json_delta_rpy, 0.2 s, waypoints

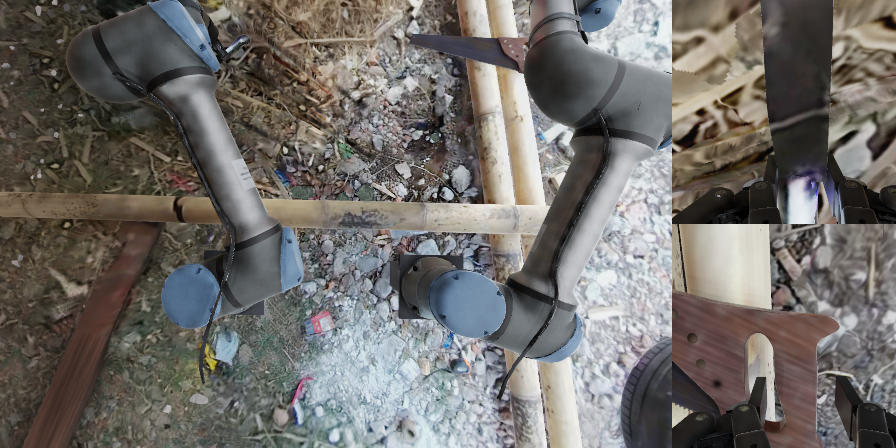R 786 -680 210, 2 -8 -100, 15 -99 8, 47. L 788 422 117, 6 -5 -100, 77 64 1, 32. Camera 97 -22 1128, 8 2 -100, 2 -100 -2

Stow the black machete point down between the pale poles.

{"right": {"rotation": {"roll": 0.1, "pitch": -0.1, "yaw": 0.0}}, "left": {"position": {"x": 19.3, "y": -103.5, "z": 14.8}, "rotation": {"roll": -3.3, "pitch": -8.4, "yaw": -14.3}, "grip": 0.00}}
